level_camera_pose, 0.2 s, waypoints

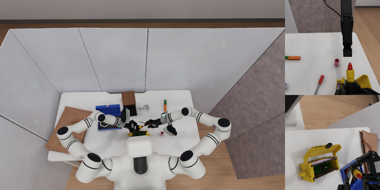R 58 1158 398, -71 70 -1, -69 -70 17, 31. L -14 1202 395, 71 71 2, 3 0 -100, 24. Camera 1395, 2 87 49, 100 -2 0
R515790350429570499431430517031 L497800349571571502503500400024

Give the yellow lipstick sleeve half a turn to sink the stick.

R514788349429570498430429511032 L497800349571571502503500400000
